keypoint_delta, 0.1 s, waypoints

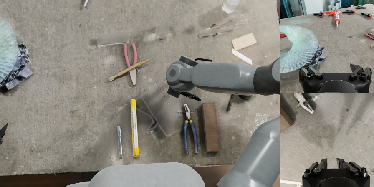R 184 1252 376, 20 92 32, -90 5 43, 27. L -483 1095 159, 28 59 76, 94 0 -35, 89. Camera 1311, 0 97 22, 100 0 0

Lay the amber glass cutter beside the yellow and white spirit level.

R363485555469518446488507484
